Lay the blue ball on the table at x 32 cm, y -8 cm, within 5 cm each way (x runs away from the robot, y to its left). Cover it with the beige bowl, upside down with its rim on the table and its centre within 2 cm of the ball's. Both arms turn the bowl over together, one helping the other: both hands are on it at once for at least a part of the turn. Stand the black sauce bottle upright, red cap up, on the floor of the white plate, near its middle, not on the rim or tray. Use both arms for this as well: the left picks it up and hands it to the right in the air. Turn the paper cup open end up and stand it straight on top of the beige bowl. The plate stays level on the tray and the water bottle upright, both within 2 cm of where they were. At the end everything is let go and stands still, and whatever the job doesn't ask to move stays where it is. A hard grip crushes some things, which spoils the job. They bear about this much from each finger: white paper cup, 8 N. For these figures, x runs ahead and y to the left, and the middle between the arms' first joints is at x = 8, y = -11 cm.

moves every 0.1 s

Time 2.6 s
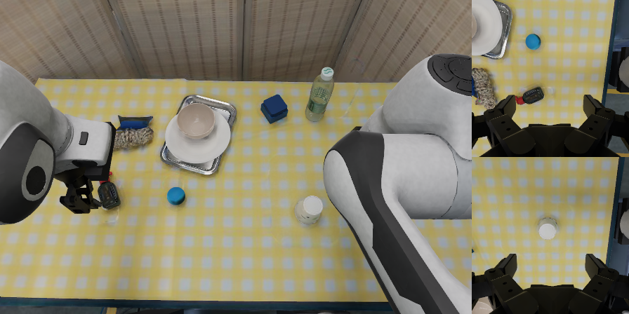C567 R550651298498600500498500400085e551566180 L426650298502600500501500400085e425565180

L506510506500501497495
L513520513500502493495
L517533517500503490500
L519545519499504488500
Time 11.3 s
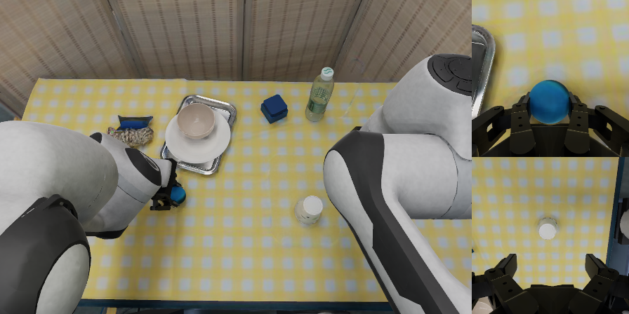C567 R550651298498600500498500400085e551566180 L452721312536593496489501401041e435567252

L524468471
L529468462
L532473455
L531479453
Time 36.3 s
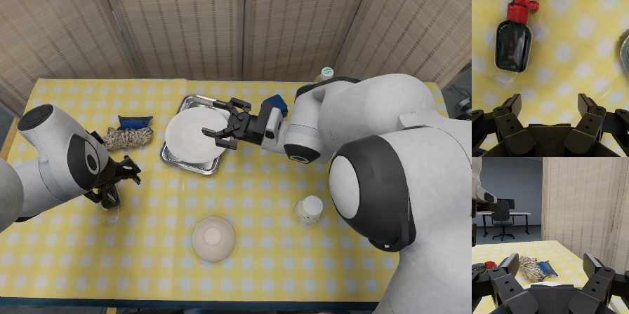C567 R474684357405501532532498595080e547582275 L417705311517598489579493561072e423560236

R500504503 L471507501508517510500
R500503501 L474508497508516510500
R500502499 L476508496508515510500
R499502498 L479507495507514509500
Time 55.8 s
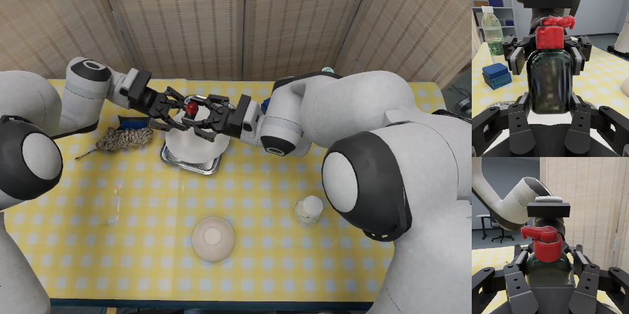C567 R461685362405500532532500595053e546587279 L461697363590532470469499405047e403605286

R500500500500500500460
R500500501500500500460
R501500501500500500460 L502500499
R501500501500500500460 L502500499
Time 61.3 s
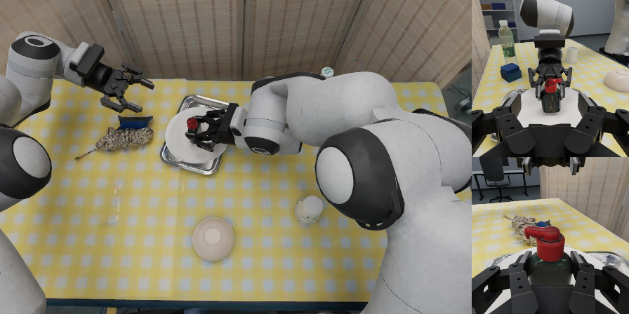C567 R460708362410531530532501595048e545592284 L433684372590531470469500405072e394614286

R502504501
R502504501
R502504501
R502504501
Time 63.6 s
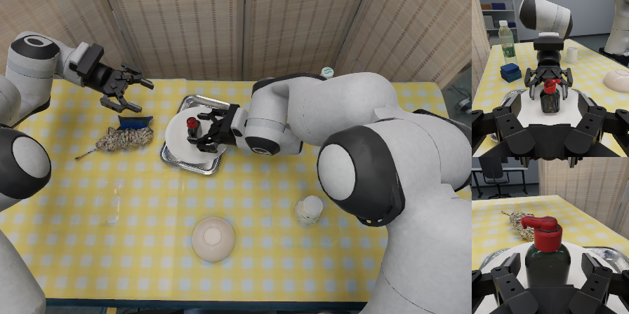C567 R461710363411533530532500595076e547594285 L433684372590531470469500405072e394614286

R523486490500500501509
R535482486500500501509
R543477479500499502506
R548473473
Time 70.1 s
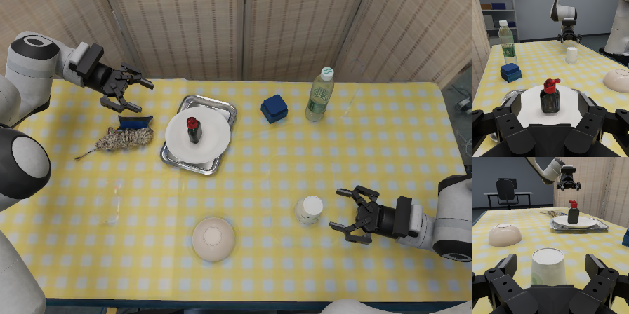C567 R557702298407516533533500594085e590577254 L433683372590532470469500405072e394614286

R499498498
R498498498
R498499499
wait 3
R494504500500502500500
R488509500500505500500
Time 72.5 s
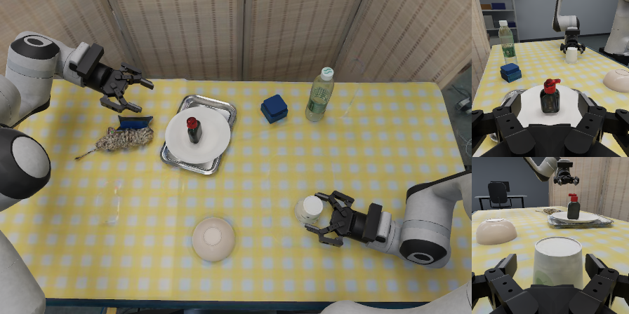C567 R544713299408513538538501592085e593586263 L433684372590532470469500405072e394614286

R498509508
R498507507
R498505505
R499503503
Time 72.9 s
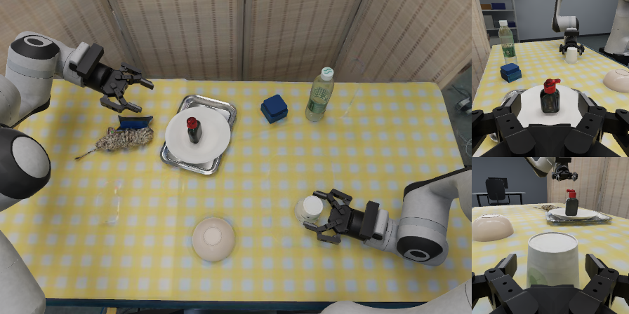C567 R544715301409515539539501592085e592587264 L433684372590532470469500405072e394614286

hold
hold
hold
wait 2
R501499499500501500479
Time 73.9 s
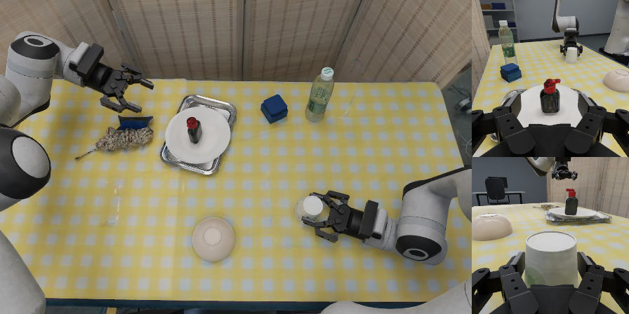C567 R544716302409516539539500592064e592587264 L433684372590532470469500405072e394614286

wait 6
R500501498
R501503499
R501504499
R501505499
R501506500
R501506500
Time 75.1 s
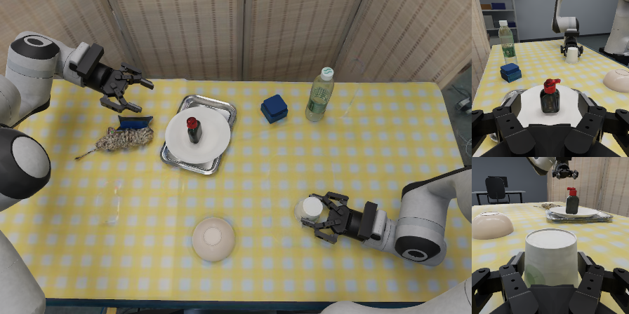C567 R543717301409516539539501592064e593587265 L433684372590532470469500405072e394614286

R502506501
R502506502
R503506502
R503506502
R503506502
R503506502
R503506502
R503505502
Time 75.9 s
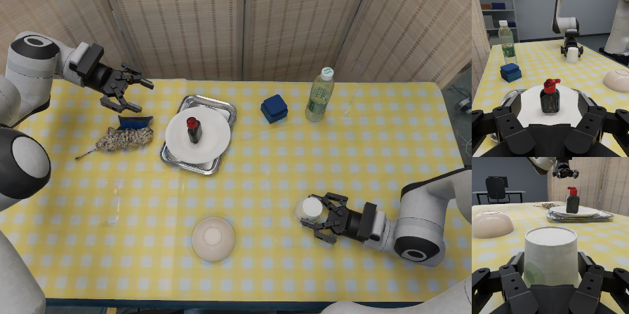C567 R543717301409516538539501592064e593588265 L433684372590532470469500405072e394614286

R503505502
R503505502
R503504502
R503504502
R503504502
R503504502
R503504502
R503504502
R503504502
R503504502
R503504502
R501493502
R500482501
R495470500506499499500
R489459498510498498500
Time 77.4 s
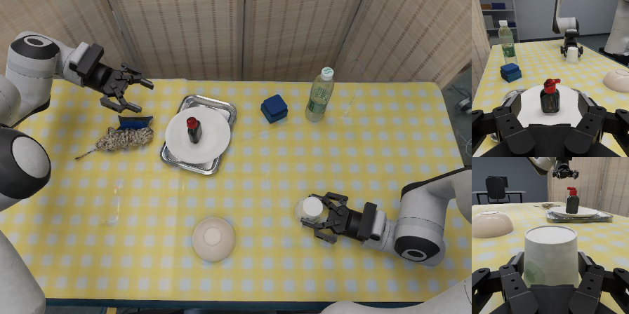C567 R543716301409515539539498592064e593588265 L433684372590532470469500405072e394614286

R484453495517497496500
R479453493522496495500
R477456492525495494500
R477460491527495494500
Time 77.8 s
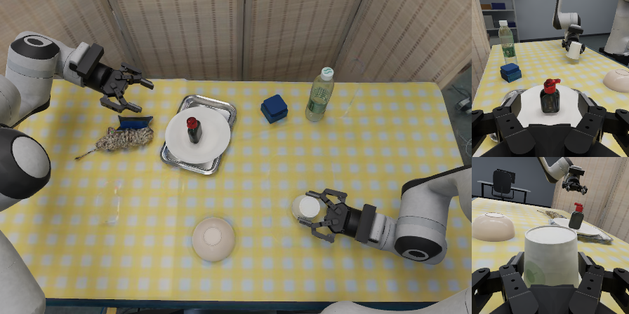C567 R539709300408513537534481592064e589582261 L433684372590532470469500405072e394614286

R476464491527496494500
R476466491527496494500
R475468491527496494500
R474469491528496494500
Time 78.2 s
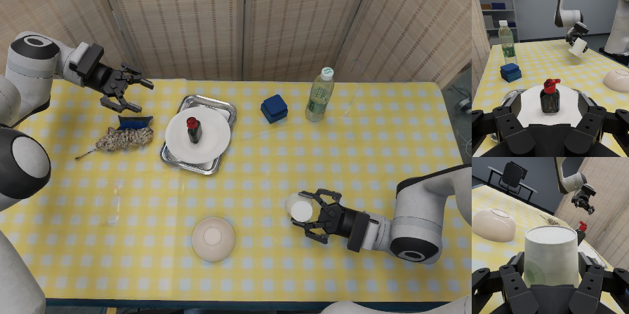C567 R533703299407510535526451583064e585578259 L433684372590532470469500405072e394614286

R474471491528495493500
R473472490527495493500
R473473490527495493500
R472475489527495493500
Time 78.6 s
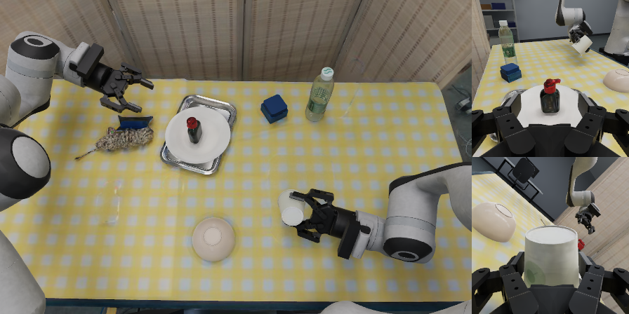C567 R526699297406508533518429568064e583575257 L433684372590532470469500405072e394614286

R471476489527495493500
R470477488527495493500
R469479488527494493500
R469480488527494493500
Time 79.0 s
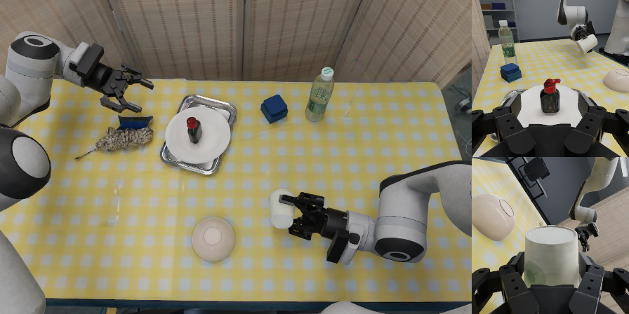C567 R519696295405506530509412546064e579573256 L433684372590532470469500405072e394614286

R470481487527494493500
R470482487527494493500
R470483486527494492500
R470484486527494492500
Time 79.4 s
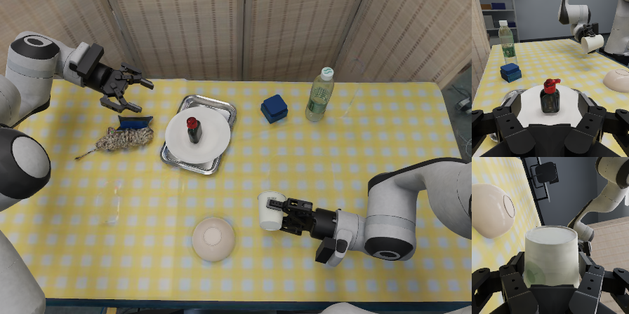C567 R512693294404505527501402521064e576572256 L433684372590532470469500405072e394614286

R471486486527494492500
R471488486527494493500
R472489486527495494500
R472491485527496494500
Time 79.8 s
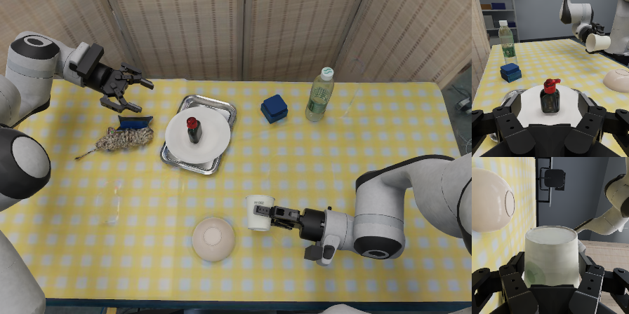C567 R504691292403504524494400493064e572571256 L433684372590532470469500405072e394614286

R472492485527496495500
R472493485528496495500
R473494485528496496500
R473495485528496496500
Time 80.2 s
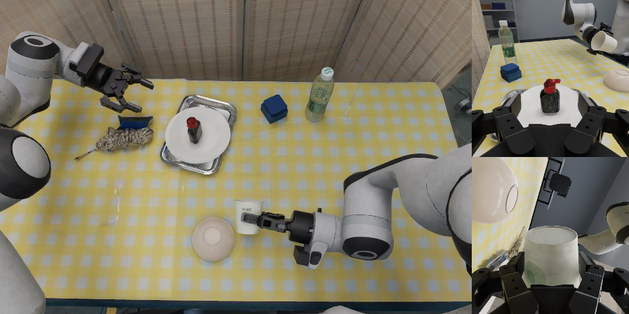C567 R498690290402502522491406468064e570570257 L433684372590532470469500405072e394614286

R473496485527496497500e484499504
R473497486527496497500
R473497486527496498500
R473497487527496498500
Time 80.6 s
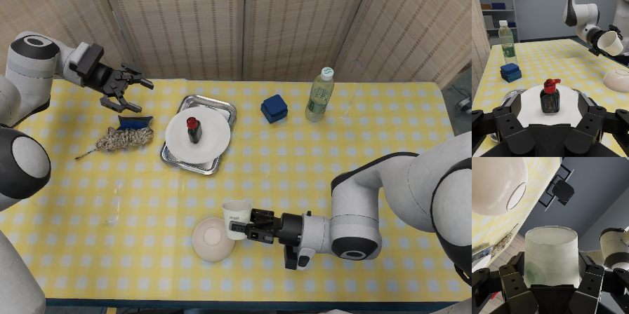C567 R491690288402501519488419443064e566571259 L433684372590532470469500405072e394614286

R474498488527496499500
R475498489527496499500
R475499490527496499500
R476501490528496499500
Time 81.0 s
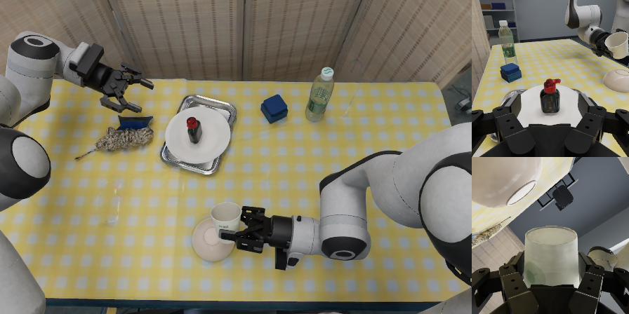C567 R484690285401499515488441420064e564573263 L433684372590532470469500405072e394614286

R476502490528496498500
R477504490527496498500
R478506491527495497500
R479507491527495497500
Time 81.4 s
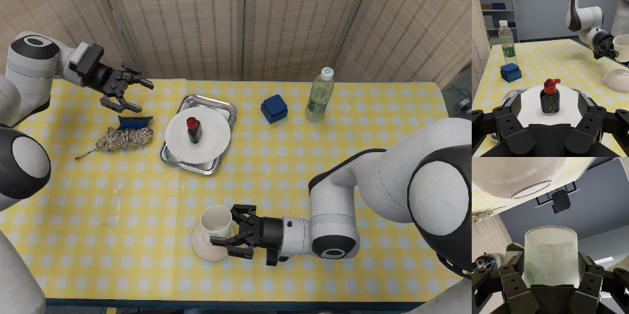C567 R479691284401498511490467406064e563575266 L433684372590532470469500405072e394614286

R481508492527495497500
R484508493524496497500
R487508493519497498500
R489508494514498498500
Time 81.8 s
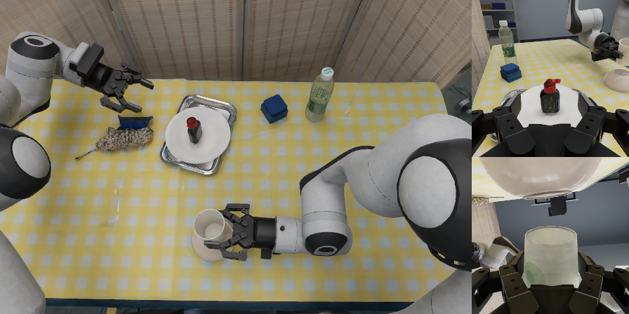C567 R476693283400498508492488401064e562577269 L433684372590532470469500405072e394614286

R491509494510498498500
R492509494508498499500
R492509494506498499500
R493507495504498499500
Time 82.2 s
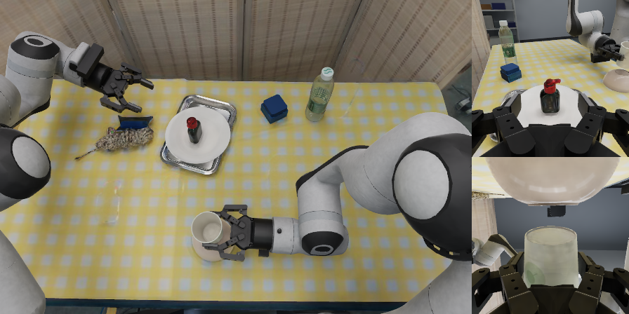C567 R474696282400499507493498400064e562579271 L433684372590532470469500405072e394614286

R495505495
R496502496
R497501496
R497500495
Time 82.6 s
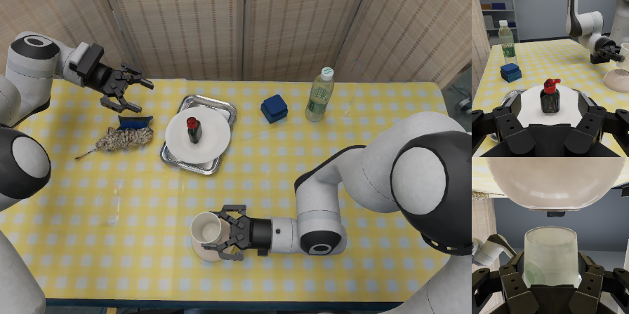C567 R474697282400499507493500400064e562580273 L433684372590532470469500405072e394614286

R497500495
R497500495
R497500495
R497500495
R498500495
R499500496
hold
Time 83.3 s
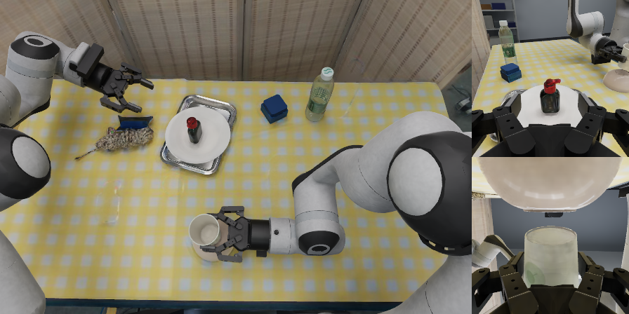C567 R473697281400499505495500400064e561580273 L433684372590532470469500405072e394614286

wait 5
R502499500
R501499499
hold
R501498499
R501498499
R501502500
R501505500
R501509500
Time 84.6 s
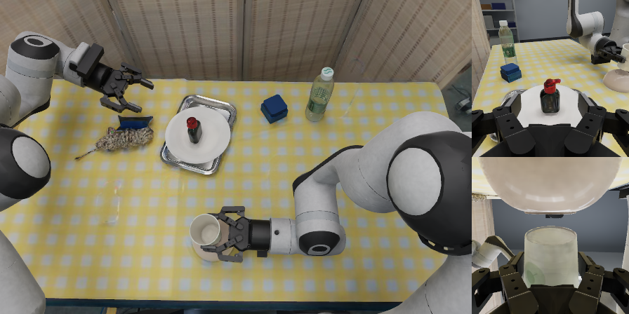C567 R473698281400500506494500400064e561580273 L433684372590532470469500405072e394614286

R500512500
R499512500
R498512501
R498511501
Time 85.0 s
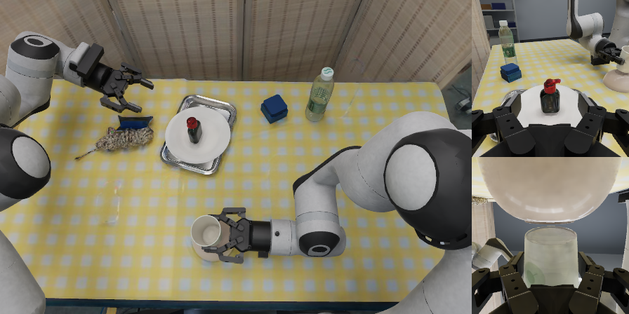C567 R474700281400501506494500400064e562582274 L433684372590532470469500405072e394614286

R499509501
R500508501
R501506501
R502505500
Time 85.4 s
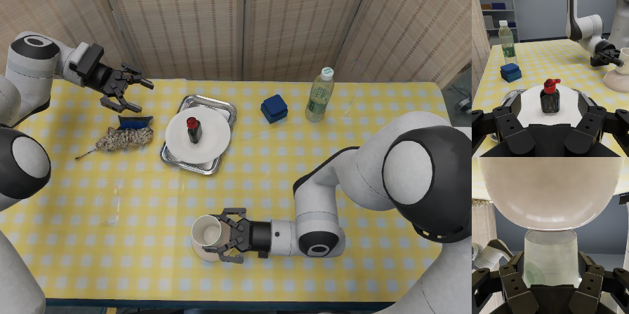C567 R474702282400501507493500400064e562583276 L433684372590532470469500405072e394614286

R502505500
R502504499
R502504499
R503504499
R502504499
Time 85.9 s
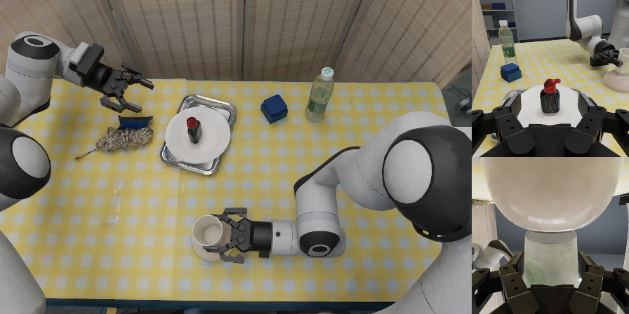C567 R474702282400501507493500400064e562584276 L433684372590532470469500405072e394614286

R502504499
R501504499
R501504499
R501504499
R501504499
R501503499
R500503499
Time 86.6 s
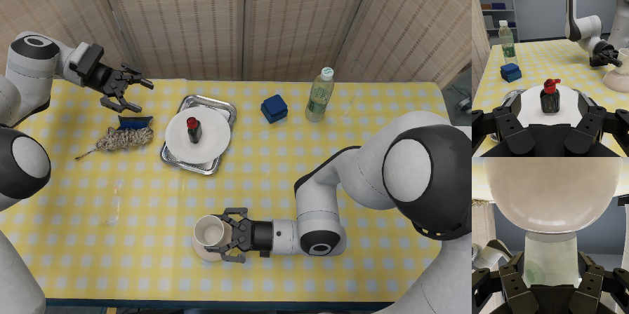C567 R475702282400501506494500400064e563584276 L433684372590532470469500405072e394614286

R500503499
R500502499
hold
hold
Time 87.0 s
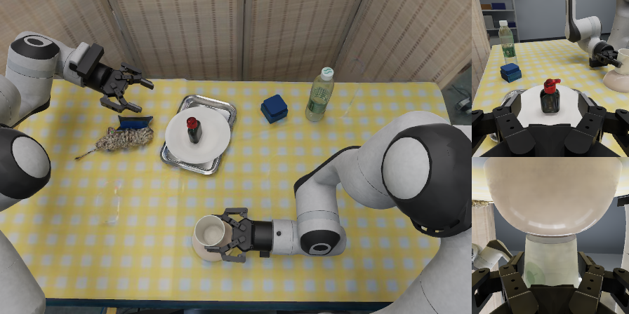C567 R475703282400501506494500400064e563585277 L433684372590532470469500405072e394614286

hold
hold
hold
R500498501
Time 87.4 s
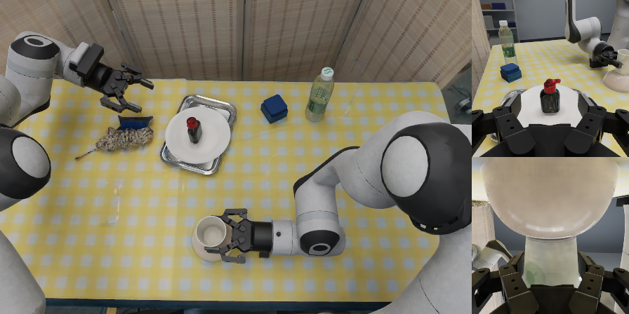C567 R475703281400500505495500400064e563586278 L433684372590532470469500405072e394614286

R500498501
R500498501
R500498500
R500498500
R500498500500501501521
R500498500500501501521
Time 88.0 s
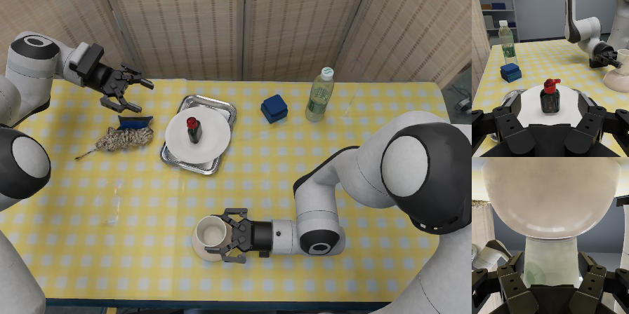C567 R475703281400500505495500400072e563586278 L433684372590532470469500405072e394614286

R500498500500501501518
R500498500500501501509
R501497501
R501497501
R501497501
R501497501
R501497501
R501497501
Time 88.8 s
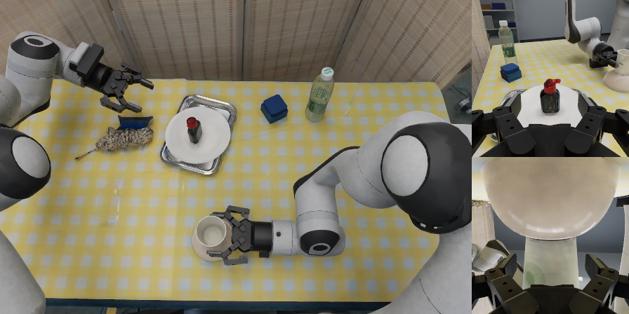C567 R475704281400500506494500400085e564586278 L433684372590532470469500405072e394614286

R500497501
R512497499
R524497498
R538495497
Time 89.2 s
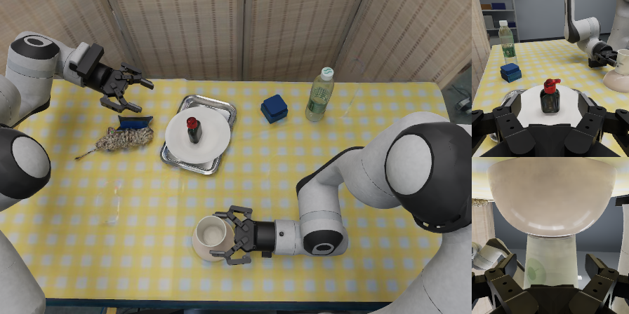C567 R478703281400499505495501400085e566586277 L433684372590532470469500405072e394614286

R548492498
R549490498
R551477498
R552466498
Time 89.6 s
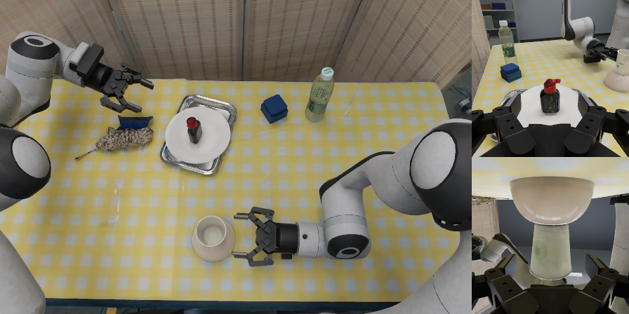C567 R492702280400497507493501400085e572584273 L433684372590532470469500405072e394614286

R539457498498499498500
R527453499498499497500
R513463498498498496500
R504474496498497496500
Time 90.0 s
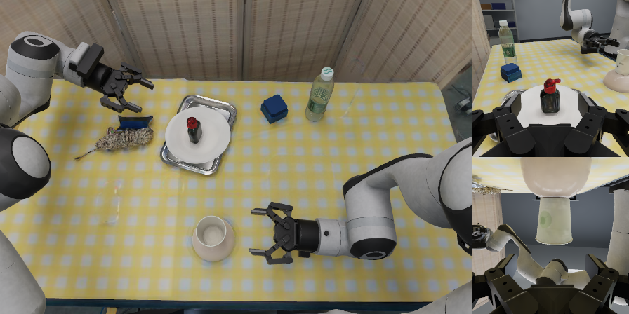C567 R501692281400497508492501400085e573576264 L433684372590532470469500405072e394614286

R500485495498498496500
R499491495498498497500
R498494496498498498500
R498496497497498498500
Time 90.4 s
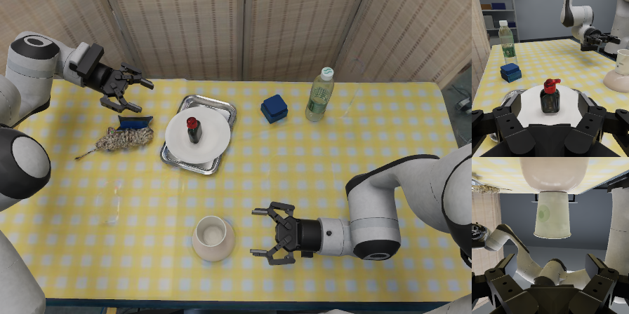C567 R502690280400498507493502400085e571572260 L433684372590532470469500405072e394614286

R498496498498499498500
R498496498498499498500
R498496498498499498500
R498496499498499498500
R498496499498499498500
R498496499
R498497499
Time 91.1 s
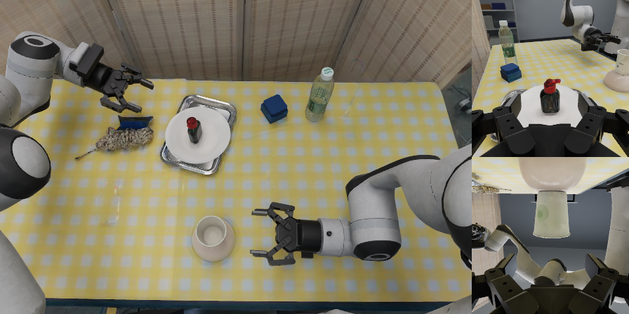C567 R502690280400498507493501400085e570572259 L433684372590532470469500405072e394614286

R498497500
R498497500
R498497500
R498497500
R498497500
R498497500
R498498500
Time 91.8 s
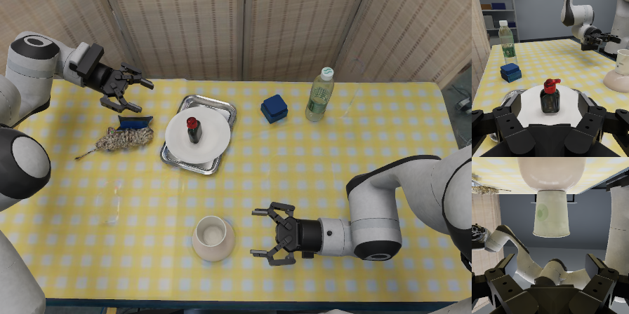C567 R502689280400499507493500400085e570571259 L433684372590532470469500405072e394614286

R498498500
hold
hold
hold
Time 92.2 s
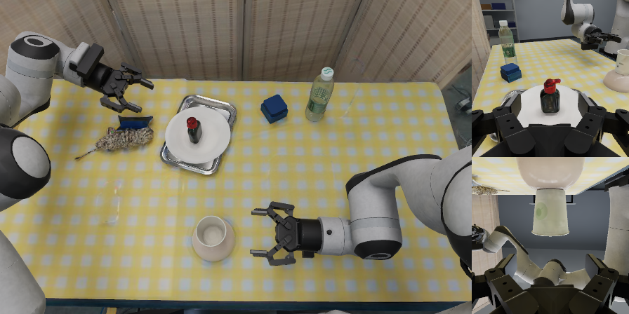C567 R501689280400500506494500400085e569570258 L433684372590532470469500405072e394614286

hold
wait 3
R500502501
hold
hold
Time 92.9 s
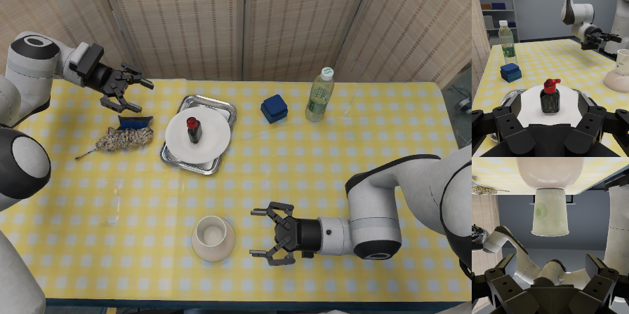C567 R501689280400500506494500400085e569570258 L433684372590532470469500405072e394614286

hold
hold
hold
hold
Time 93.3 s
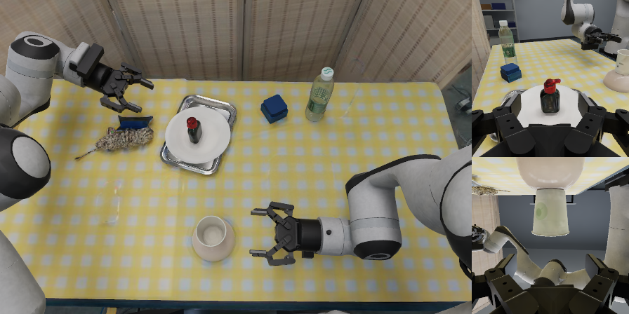C567 R501689280400500506494500400085e569570258 L433684372590532470469500405072e394614286

hold
hold
hold
hold
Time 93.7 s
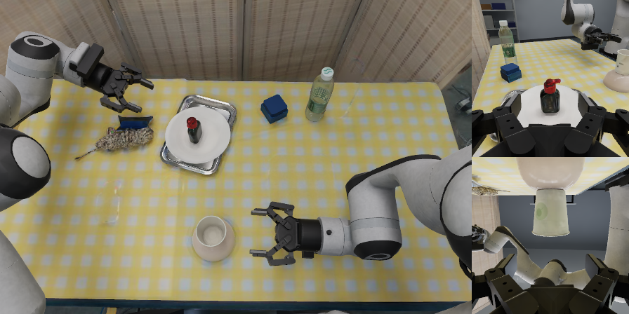C567 R501689280400500506494500400085e569570258 L433684372590532470469500405072e394614286

hold
hold
hold
hold
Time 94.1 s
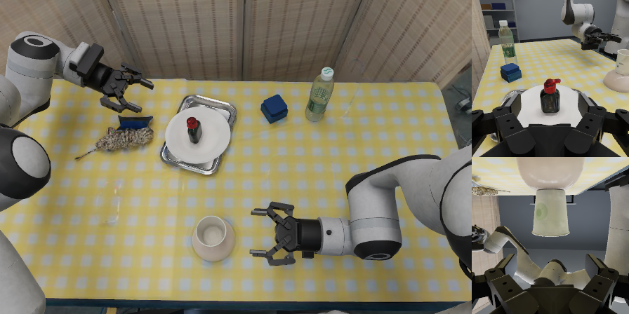C567 R501689280400500506494500400085e569570258 L433684372590532470469500405072e394614286

done
